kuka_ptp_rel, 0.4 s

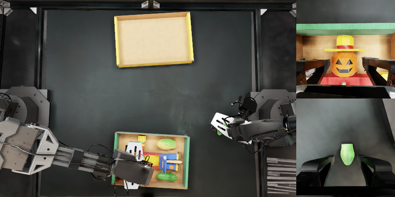R joints 14 -10 61 -3 40 135, -49 -275 15, 0 1 -100, -48 -88 -1, 51. L joints -20 34 -7 -3 81 166, -161 65 34, 1 27 -96, 100 -6 -1, 53. Camera 1 3 847, 7 0 -100, 1 -100 0

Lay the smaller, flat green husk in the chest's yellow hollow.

R: PTP_REL {A1 0.24, A2 0.03, A3 0.14, A4 -0.01, A5 -0.13, A6 0.24}
R: GRIP(50.3)
L: PTP_REL {A1 0.33, A2 -0.77, A3 -7.45, A4 0.20, A5 8.11, A6 -0.13}
L: GRIP(53.9)
